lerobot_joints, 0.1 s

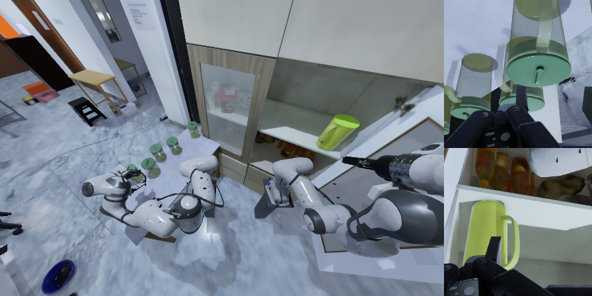R joints 9 -92 5 -92 -18 39 7, -164 -380 661, 62 -16 -76, 26 97 0, 89. L joints 17 -76 79 -133 34 112 65, -11 765 279, 67 5 -74, -8 100 -1, 52. Camera -454 136 1104, 63 2 -78, 2 -100 -1
{"right_j1.pos": 9.3, "right_j2.pos": -91.6, "right_j3.pos": 5.0, "right_j4.pos": -92.2, "right_j5.pos": -18.3, "right_j6.pos": 39.0, "right_j7.pos": 6.5, "right_grip.pos": 100, "left_j1.pos": 17.1, "left_j2.pos": -76.1, "left_j3.pos": 79.5, "left_j4.pos": -133.2, "left_j5.pos": 34.3, "left_j6.pos": 111.6, "left_j7.pos": 65.0, "left_grip.pos": 59}

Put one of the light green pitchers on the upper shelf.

{"right_j1.pos": 9.3, "right_j2.pos": -91.6, "right_j3.pos": 5.0, "right_j4.pos": -92.2, "right_j5.pos": -18.3, "right_j6.pos": 39.0, "right_j7.pos": 6.5, "right_grip.pos": 100, "left_j1.pos": 15.4, "left_j2.pos": -76.3, "left_j3.pos": 81.0, "left_j4.pos": -133.7, "left_j5.pos": 35.5, "left_j6.pos": 113.2, "left_j7.pos": 66.2, "left_grip.pos": 59}
